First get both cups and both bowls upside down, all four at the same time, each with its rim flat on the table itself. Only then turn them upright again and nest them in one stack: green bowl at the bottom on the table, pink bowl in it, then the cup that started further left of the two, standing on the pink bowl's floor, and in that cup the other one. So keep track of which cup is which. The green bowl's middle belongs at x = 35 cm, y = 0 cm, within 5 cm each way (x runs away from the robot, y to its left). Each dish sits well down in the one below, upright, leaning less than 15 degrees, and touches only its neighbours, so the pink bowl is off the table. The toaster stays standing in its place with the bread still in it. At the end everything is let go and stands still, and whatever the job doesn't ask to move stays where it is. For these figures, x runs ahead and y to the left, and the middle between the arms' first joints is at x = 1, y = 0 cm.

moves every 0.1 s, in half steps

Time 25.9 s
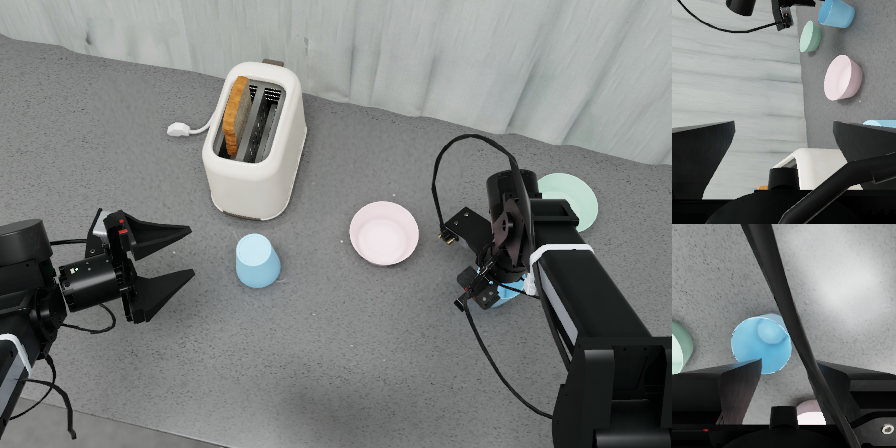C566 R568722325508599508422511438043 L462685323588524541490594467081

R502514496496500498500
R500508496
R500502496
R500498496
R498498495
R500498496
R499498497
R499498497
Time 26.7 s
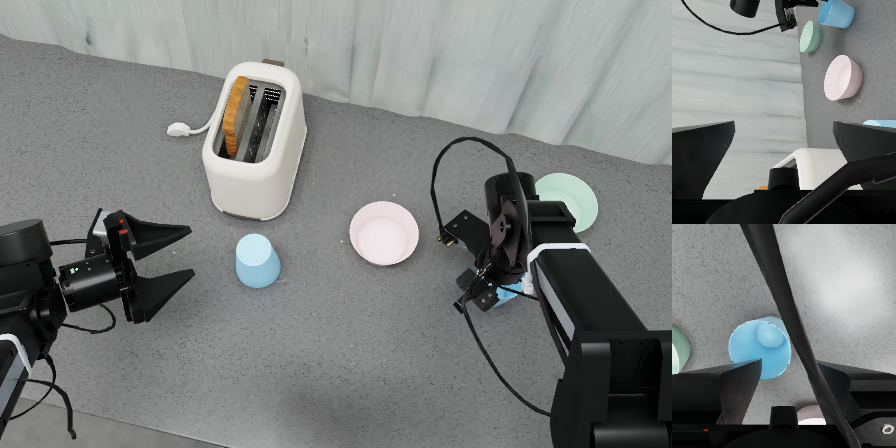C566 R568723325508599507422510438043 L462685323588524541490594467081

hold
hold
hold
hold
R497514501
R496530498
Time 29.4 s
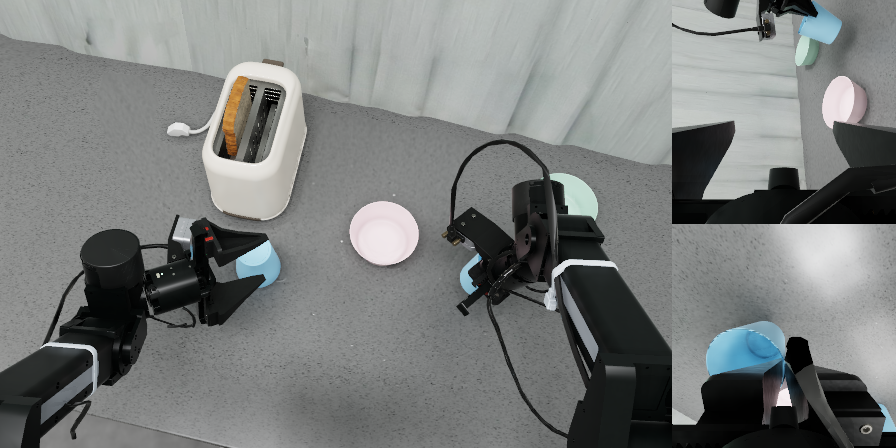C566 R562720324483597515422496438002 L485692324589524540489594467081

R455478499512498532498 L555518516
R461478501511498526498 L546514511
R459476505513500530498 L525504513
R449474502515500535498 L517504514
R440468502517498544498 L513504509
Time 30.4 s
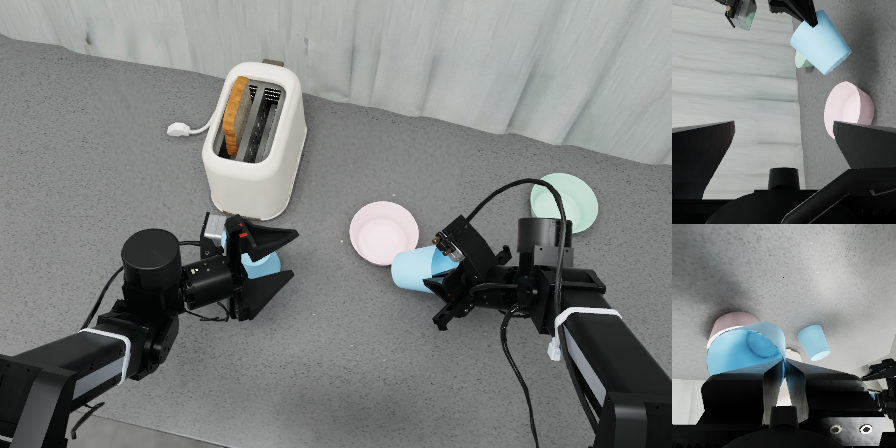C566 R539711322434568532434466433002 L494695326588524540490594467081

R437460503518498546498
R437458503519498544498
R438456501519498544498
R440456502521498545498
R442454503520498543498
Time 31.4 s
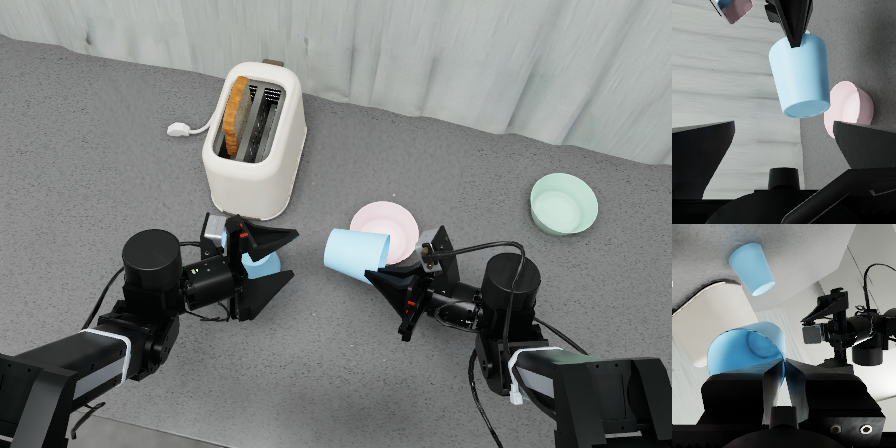C566 R517699322410517540457451424002 L494695326588524541490594467081

R480474503509498514498
R483478502507498513498
R488484501505498507498
R489484499505498507498
R488482501505500507498
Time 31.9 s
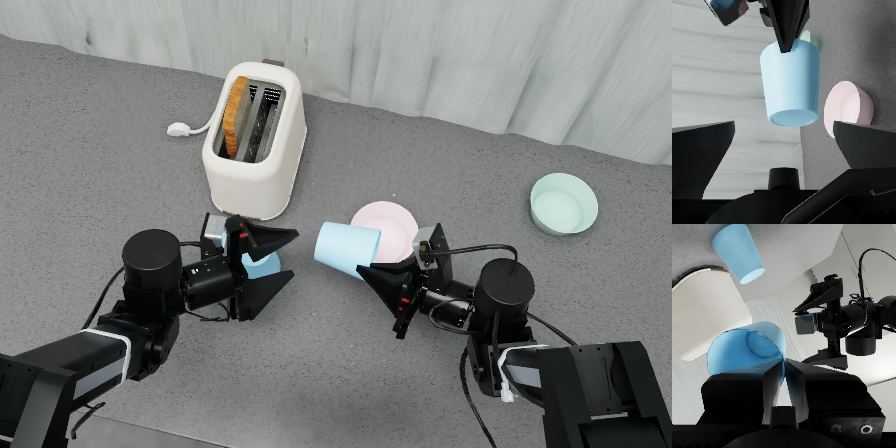C566 R514696323409509540461450422002 L494695326588524541490594467081

R486480501505500507498
R491484504504500505498
R496490503
R498492504
R499494502
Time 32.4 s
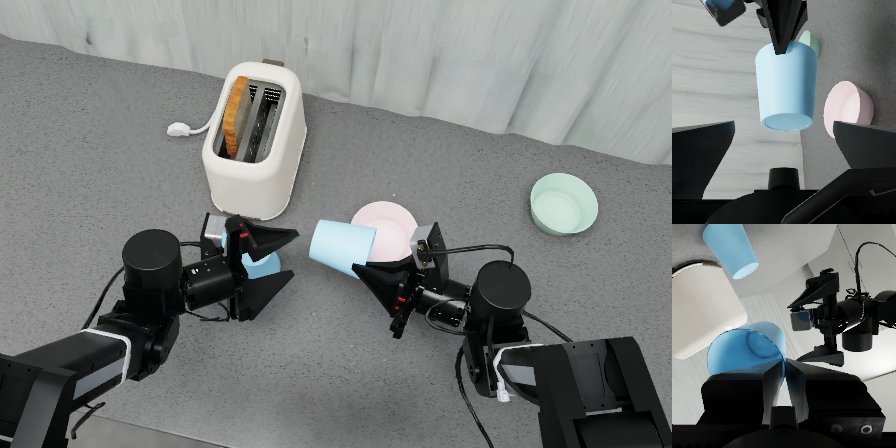C566 R513695323408506540463450422002 L494695326588524541490594467081

R499494502
R499492502
R499494502
R499496502
R499496502
hold
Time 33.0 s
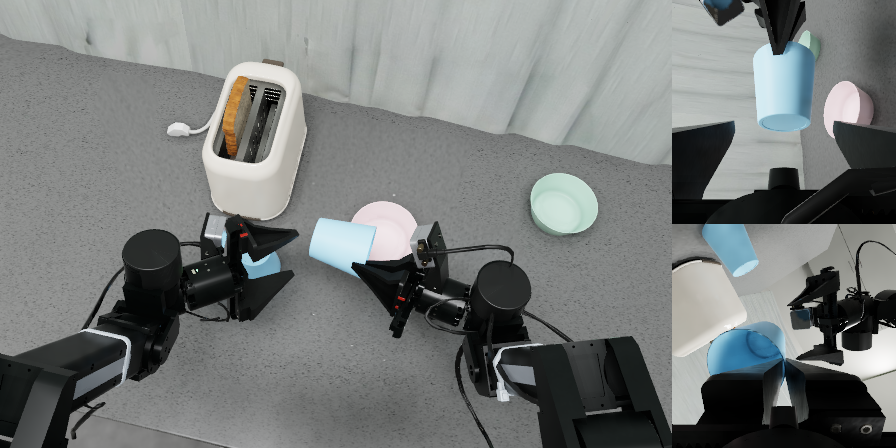C566 R513694323408506540463450422002 L494695326588524541490594467081

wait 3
L509502505
L517506507
L529508513499498497500
L533508518
L530506516
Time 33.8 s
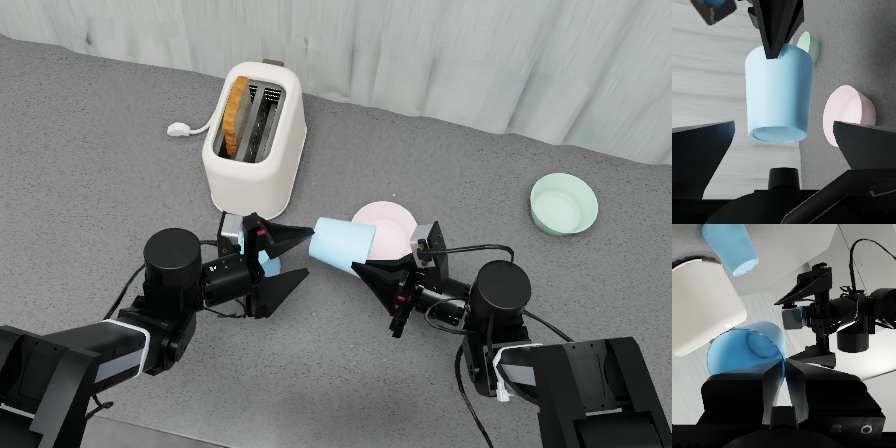C566 R513694323408506540463451421002 L500698328588524540490593466081

L522502514
L518502512
L517502511
L515502510
L511502508
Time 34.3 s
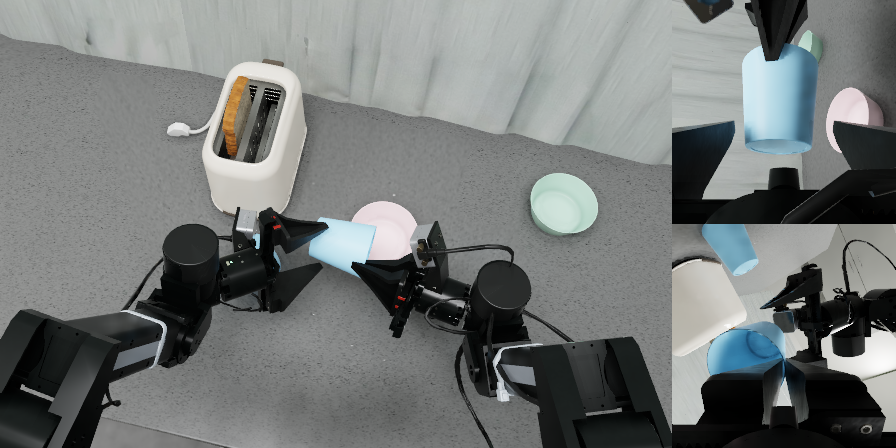C566 R513694323408506540463451421002 L504699330588524541491594466081

L511502508
L513502509
L510500507
L504500505500500500460
L501500503500500500460
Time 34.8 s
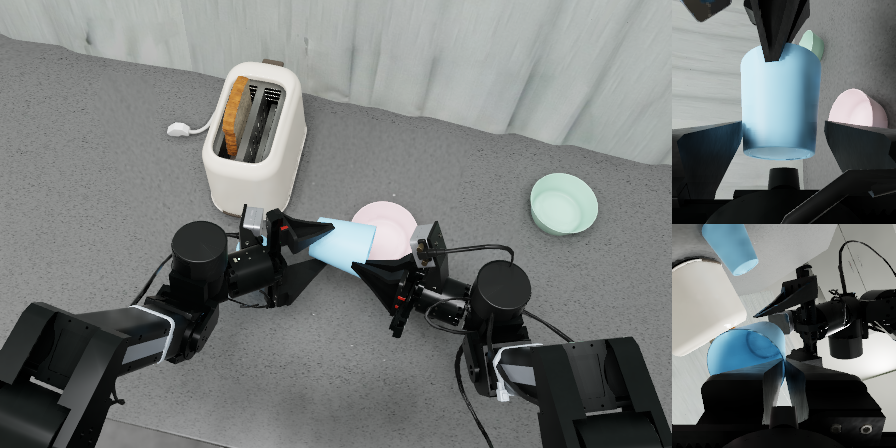C566 R513694323408506540463450422002 L506699332588523541491594466064

L502500501500500500460
L500502500500500500460
L500502500500500500460
L500502500500500500460
hold
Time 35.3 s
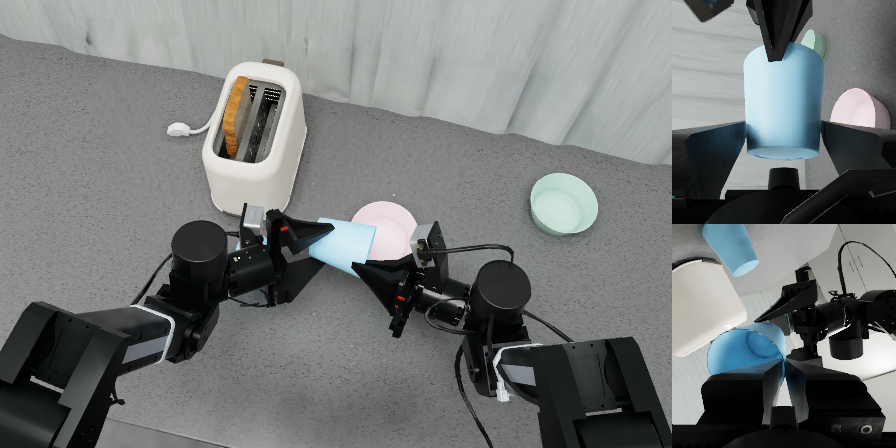C566 R513694323409506540463450422002 L506699332588523541491594467061

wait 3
R500500500502500501538
R500500500502500501538
R498502499497500501527
R499508497496500500508
R499508497
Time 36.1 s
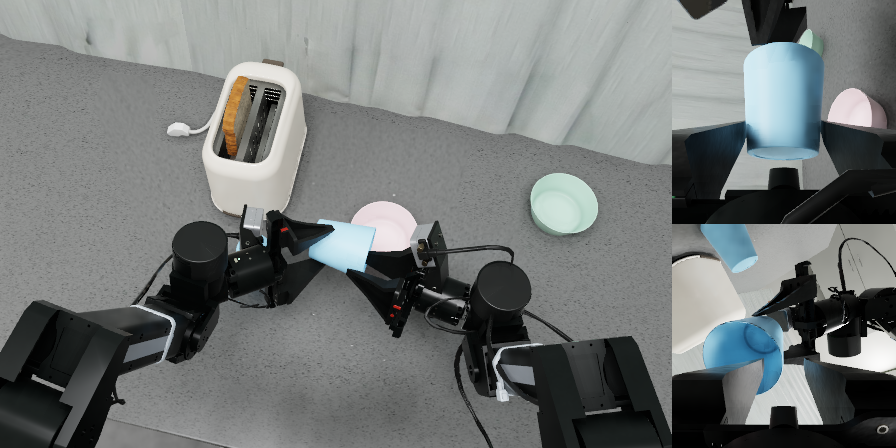C566 R513694323408505540463451421039 L506700332588524541491593466061

R501504498 L500496500
hold
R512502495497500496500 L489496503501500503490
R523502492497500494500 L478498506503500506490
R532506492498502483500 L458500511505498516490
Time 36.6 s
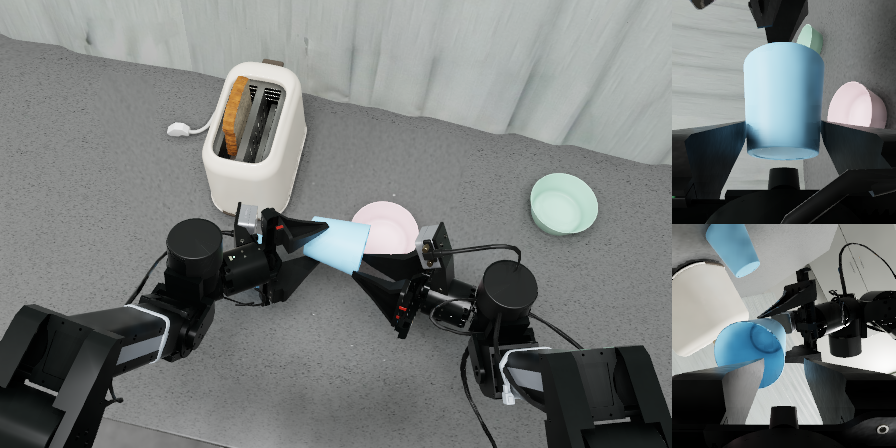C566 R515694322409509541461450423039 L503699333587526542488594467061

R534510491495502475500 L446502512507500524490
R524522502491502466500 L441504512511502535490
R512532511490504460500 L441508509510502540490
R502538517490506456500 L440510506511500542490
R497538519490504456500 L437512507512500545490
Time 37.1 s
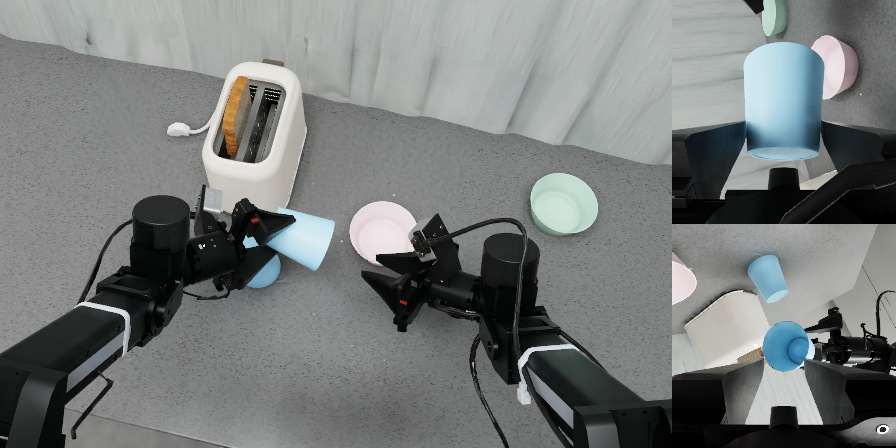C566 R519699324417536541446457428039 L490699336577545546463589475061

R498536521490504456500 L437510507512500545490
R498536520490506456500 L437508507512500545490
R498536520490506456500 L437508507512500545490
R499534522490506456500 L434506508512500545490
R499534522490506456500 L434512508512500545490
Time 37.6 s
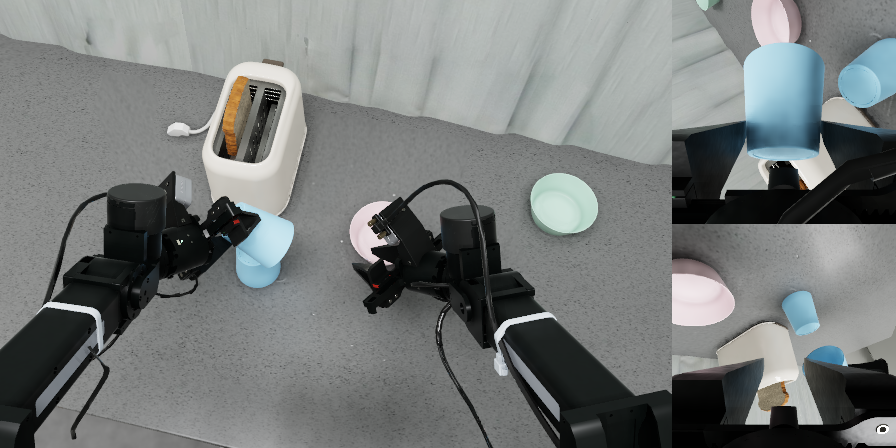C566 R518707330436566540431473433039 L475700338557564552434573483061

R500534521490504456500 L433518510512500545490
R500532521488504455500 L433526510513500543490
R502532522488506455500 L430530512513500543490
R501532519489506458500 L430534512513498543490
R504532518489506458500 L430538512513498543490
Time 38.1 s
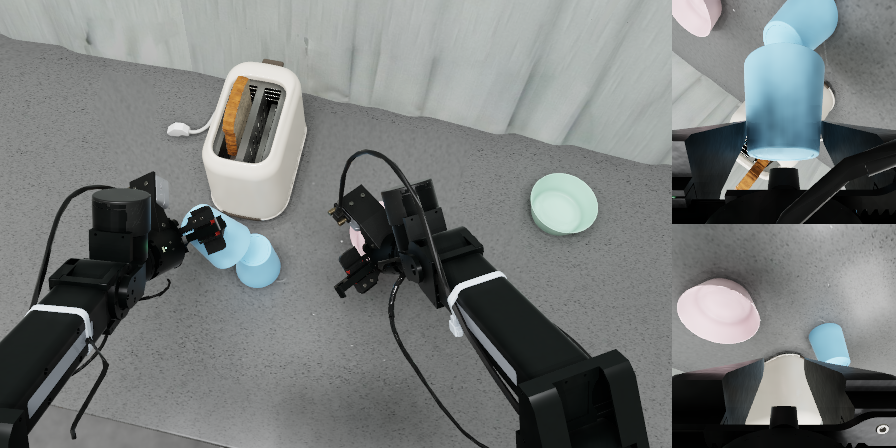C566 R517714335464587534423493437039 L460706340534574558413549489061

R503530520489506458500 L430538512515500544490
R503528520487506457500 L429536514515500544490
R502530517487508457500 L431534518515498544490
R505530516488508455500 L432536516514498542490
R506532515489508458500 L448544513512500536490
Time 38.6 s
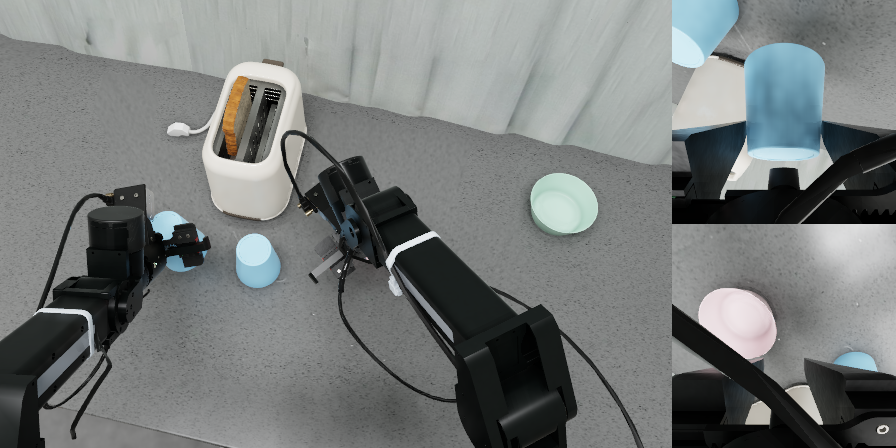C566 R515721340497596527422514439039 L445717342508575566402518492061

R508530511489508462500 L462546511512500529490
R508522507492506473500 L476532510508500518490
R508520502494504478500 L488524509507498513490
R509518505495504484500 L494524506507498508490
R507518504496504486500 L497528501503498506490
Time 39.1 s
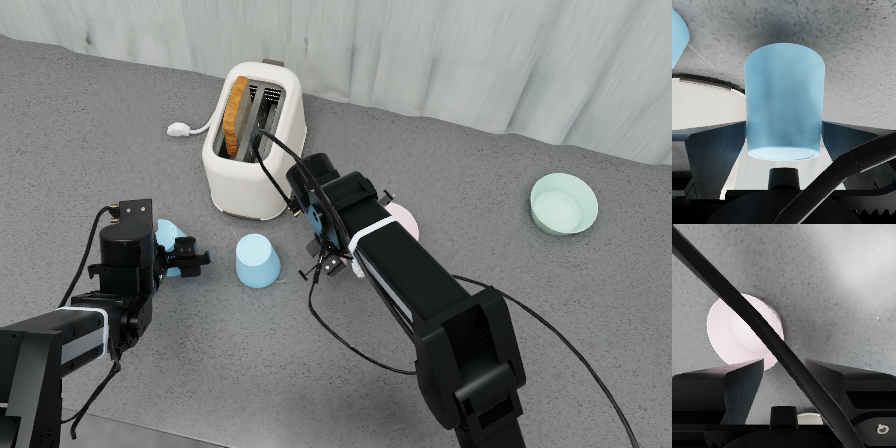C566 R516727342515597521424525440039 L441726343499573569400505492061

R506516501497504489500 L496520503503500506490
R504512502499504490500 L497514505
R502510501499502493500 L496512503
R504512500499502493500 L497514501501498503490
R505514503499502493500 L497514501
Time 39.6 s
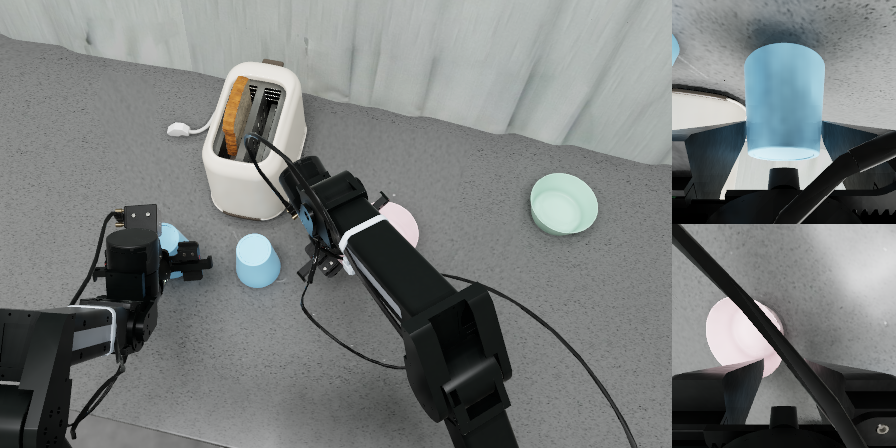C566 R516730343521596520425529440039 L441729343497572570400503493061

R506514501499502493500 L500516500503498504490
R504510500 L500512500
R502504501 L499504502
hold
hold
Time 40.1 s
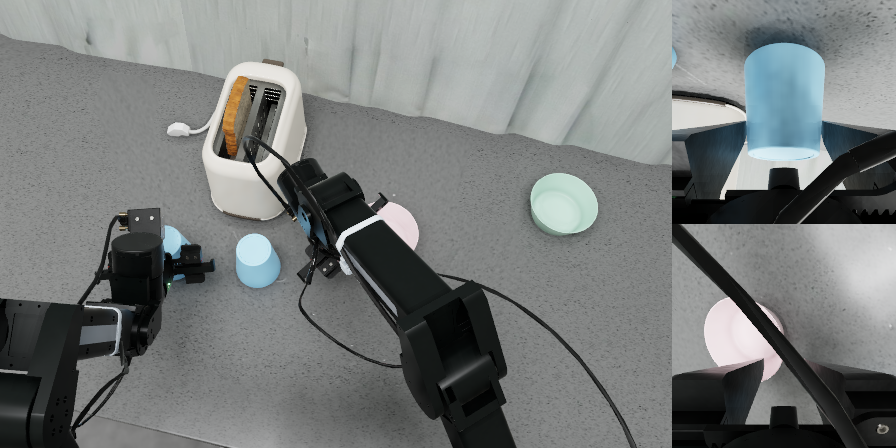C566 R517731343523595520426530440039 L441731343496571570400501493061

R503502499
hold
hold
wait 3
R505516503 L498510499
R510532507 L498518499
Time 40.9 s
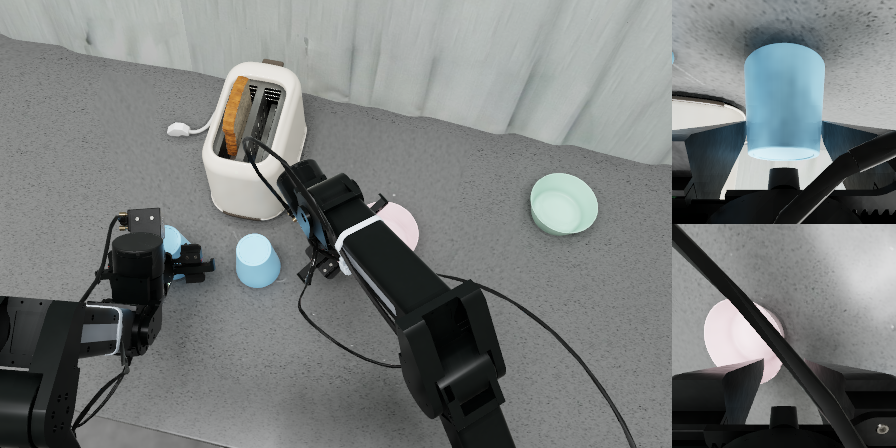C566 R517733343523595520425531441039 L441732343495571570400501492061

R515548510 L498520499
R517556514 L501516498
R512542511 L500510500
R509526509 L501506498
R503510506500500500461 L501504498498500499523
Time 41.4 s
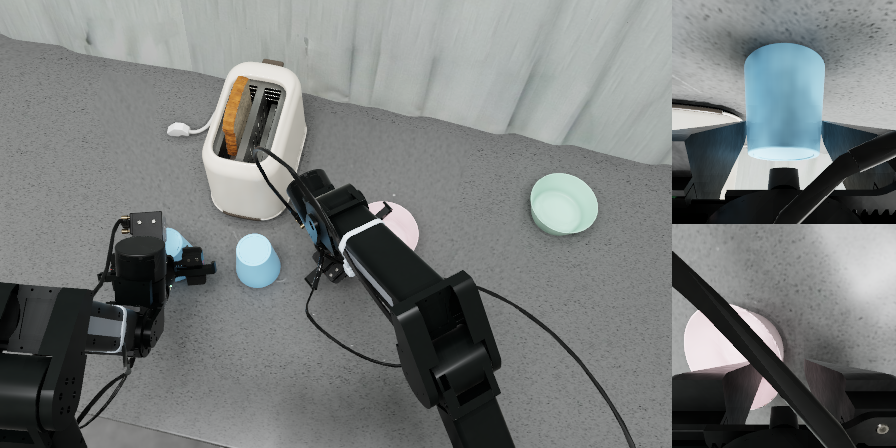C566 R520742345524595519425531441032 L441735344495570571400501492063

R503504504498500499461 L500504496497500501523
R504500502498500499476 L500504496497500501519
R504500500499500502495 L500504496
L500504496
L500504496
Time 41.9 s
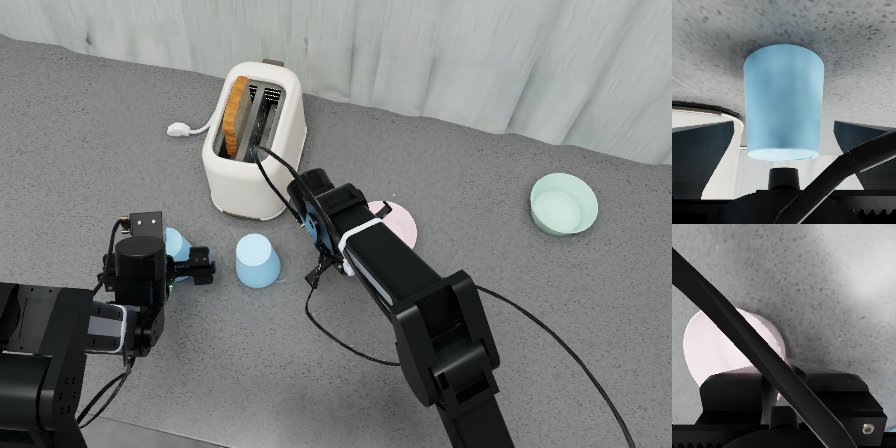C566 R520742345524595519425531441004 L441735343495571570400501492083

hold
R500486500500498504497 L502490492499502497500
R500472500501498507497 L503478486
R498446499507498517497 L506454476499500493500
R495426497509496525497 L507436465497500489500
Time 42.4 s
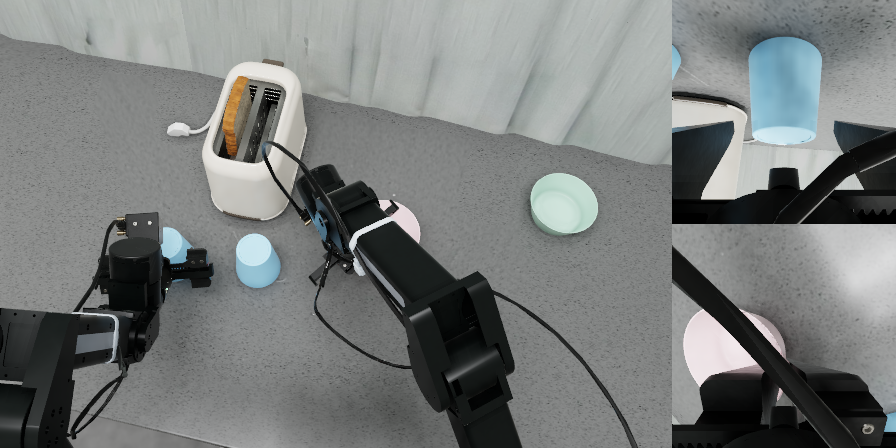C566 R520736344517597519424526441004 L441728340497571570400503493083

R491426495513496534497 L521438461494498481500
R490436490515496540497 L531448460492498473500
R488452484514494542497 L546466466489498465500
R483456484516494543497 L556476476488498459500
R482458483517494544497 L562482479487498457500
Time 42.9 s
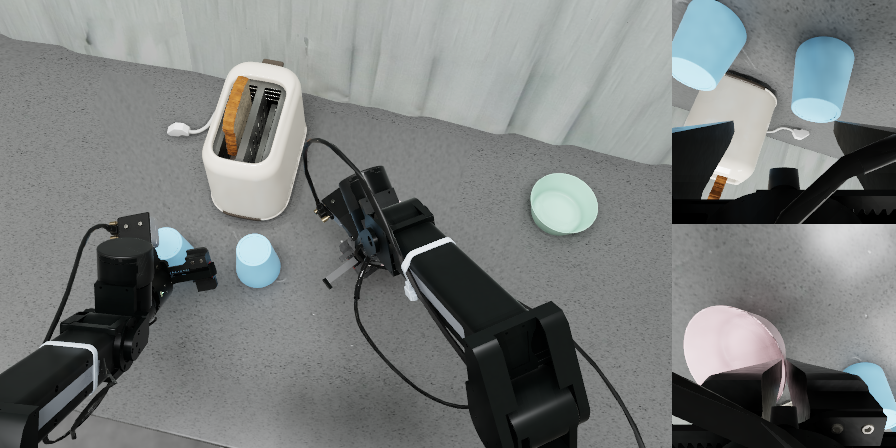C566 R520725338488595528420507441004 L450718333513574566404526490083

R482456483516494545497 L561476483490498456500
R483454486518494546497 L561476483492498455500
R483452484519494544497 L563474484492496455500
R483452484519494544497 L563474484490496456500
R483450484518494546497 L561474483490498456500
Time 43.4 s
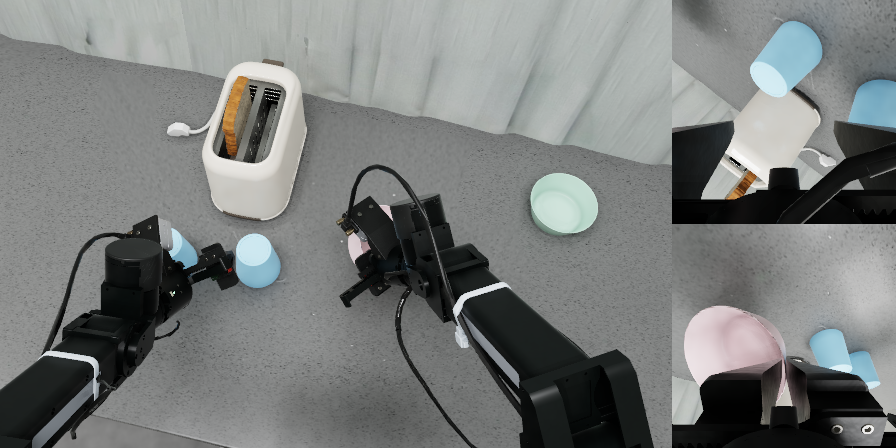C566 R518717332457582537422487438004 L464713329535571561418555484083

R484448483518494546497 L560474485490498456500
R483446482518494546497 L560472485491496454500
R483446482518494546497 L562470486492496455500
R485446481518494546497 L561468488492496455500
R486444479518494546497 L561466488492498455500
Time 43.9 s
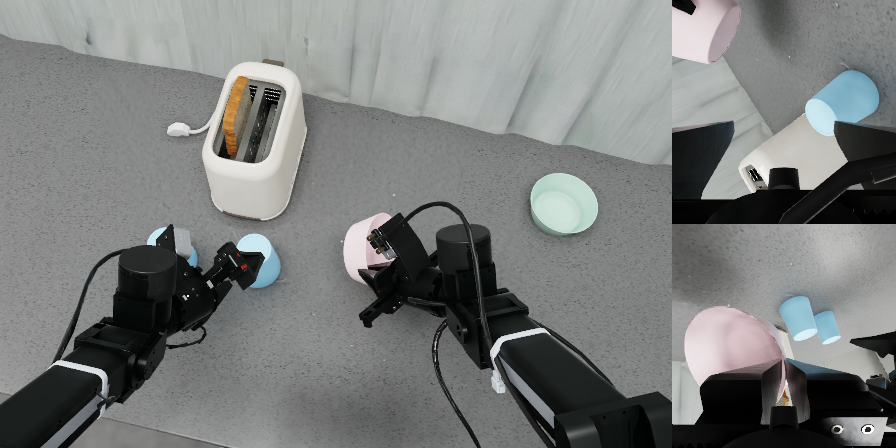C566 R517709325431559543432468434004 L478708325556560557441578477083

R486442479518494546497 L559466487492498455500
R483440482518494546497 L559466487492496455500
R483438482519494544497 L561466488492496455500
R476438489519494540497 L558464490494496456500
R475440496518494535497 L551464494494498460500
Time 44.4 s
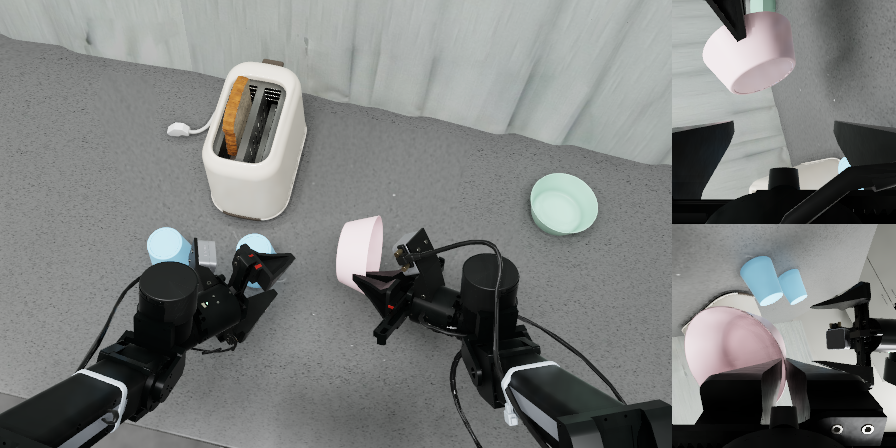C566 R513699321416529546446455429004 L491702321572542555470590469083

R478452499514496525497 L538468498497498469500
R481466497508496518497 L530472498497498476500
R485474499508496511497 L525476500497498480500
R488480498507496508497 L522478501498500483500
R489482499506498506497 L518482501500500487500
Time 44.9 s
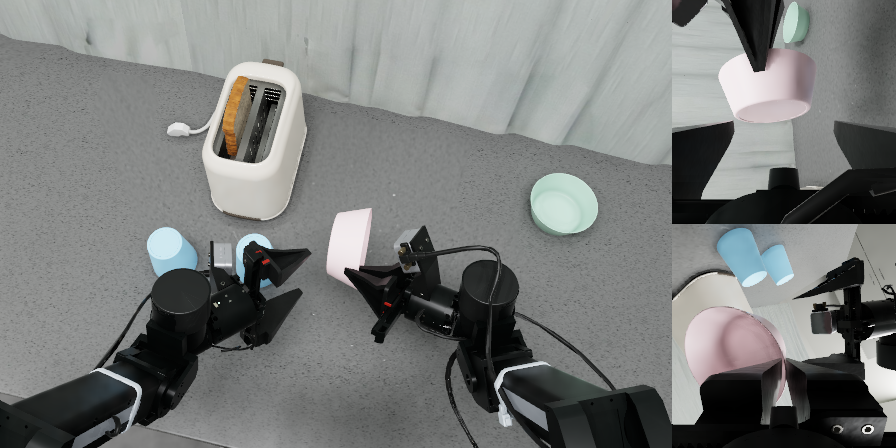C566 R510694321413518546451452427004 L498698321577532555486593466083

R489482499506498506497 L516482500500500487500
R492486498504498505497 L511486501500500491500
R494488499 L511488501500498491500
R496490498 L512486502500498491500
R496490498 L512484502500498491500
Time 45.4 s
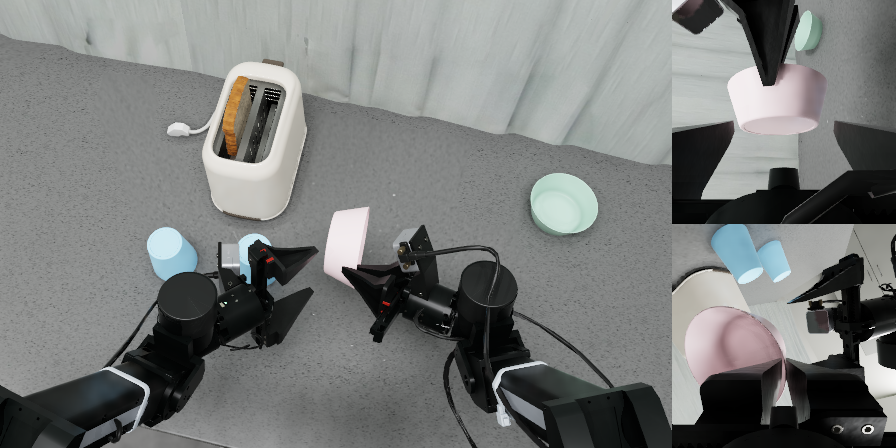C566 R510693321413517546452451427004 L501696320579527555493593465083

R496490498 L507488504
R496492498 L503492504
R496492498 L501494503
R496494498 L501494503
R498496499 L501494503
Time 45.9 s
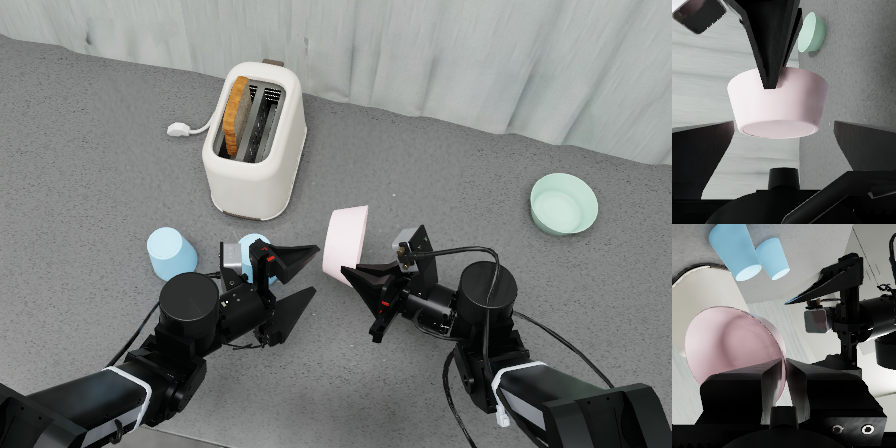C566 R509693321412516545453452426004 L501695321579526555494593464083

L501494503
L501496503
hold
hold
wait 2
L503502504
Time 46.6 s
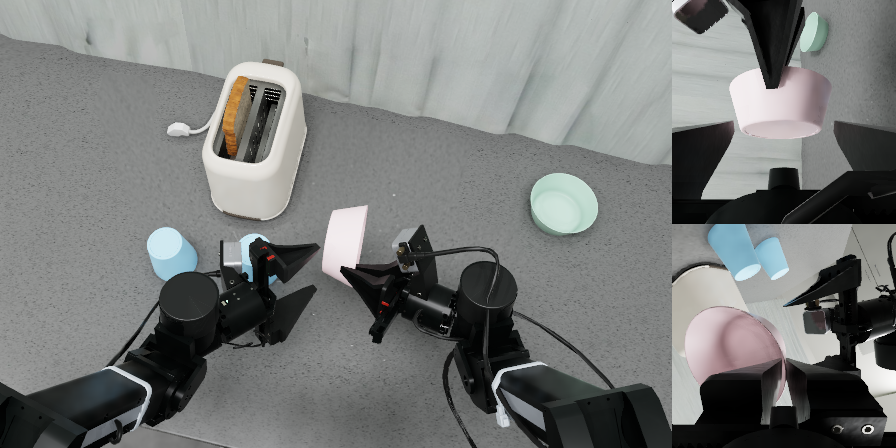C566 R509692321412516545453452425004 L502695321579525555494594465083

L507504508
L508502507
L507502508
L509504509
L507504508500502500500
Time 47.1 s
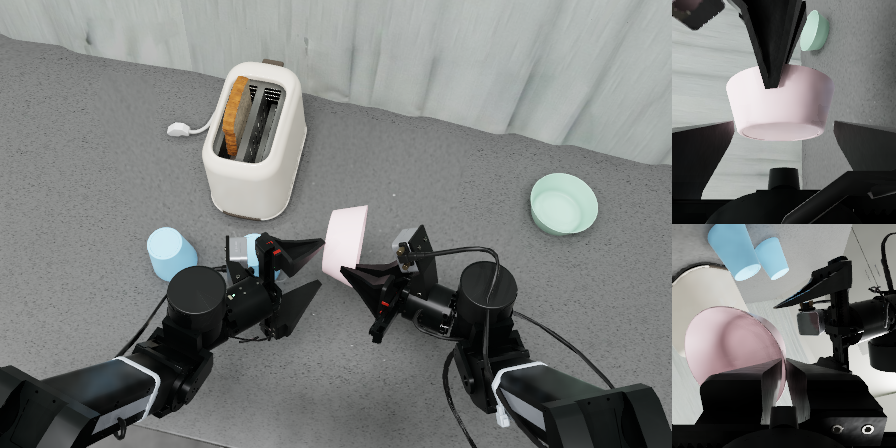C566 R509692321412516545453452425004 L503696323579525555494594465083

L507504508
L508504511
L507504508
L507504508
L509504509
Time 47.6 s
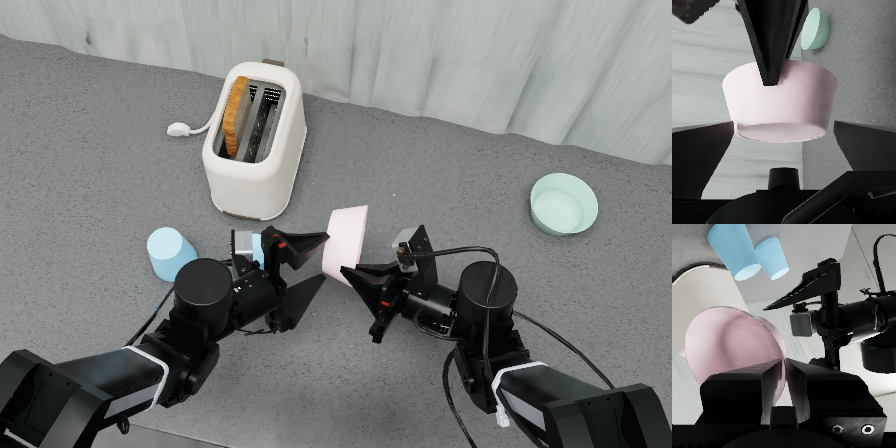C566 R509692321412515545453452425004 L505697326579525555494594465083

L510504507
L510504507
L510506507
L508508507
L508508507
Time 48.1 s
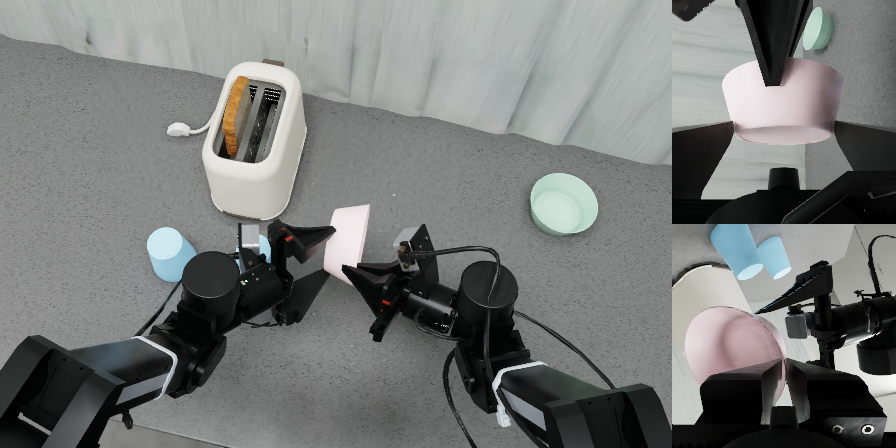C566 R510693322413516547452452426004 L507697328580524555495594466083

R496500495 L509510509
R495498493 L507510508
R492498489502494501497 L507510508
R491498488501492503497 L500500500500500500500
R489496487501490503497 L500500500
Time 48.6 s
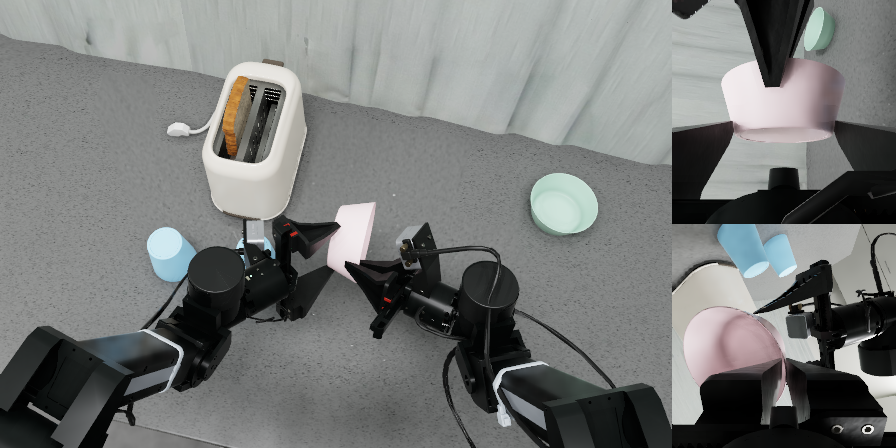C566 R511693323414516549450453427004 L508697330580524555495594466084

R489496487501492503497
R491498488499492502497
R492498489499492502497 L502502501500500500491
R492498489499492502497 L502502501500500500491
R491498488499492502497 L502502501500500500491
